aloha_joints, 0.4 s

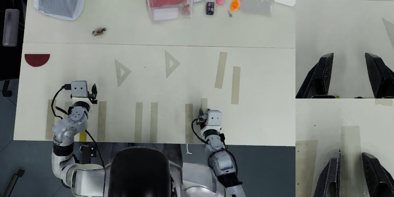R joints 33 -45 -5 -37 51 21 -12, 195 -249 10, 79 -3 -62, -4 -100 -1, 27. L joints -10 40 16 -35 -81 69 46, 294 201 69, 77 -2 -63, -2 -100 0, 41. Camera 135 -2 857, 14 -2 -99, -2 -100 2
[-0.182, 0.693, 0.283, -0.614, -1.415, 1.211, 0.798, 0.49, 0.573, -0.778, -0.090, -0.645, 0.886, 0.365, -0.217, 0.32]

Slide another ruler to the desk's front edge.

[-0.182, 0.693, 0.283, -0.614, -1.415, 1.211, 0.798, 0.50, 0.689, -0.760, -0.090, -0.660, 0.834, 0.305, -0.178, 0.27]
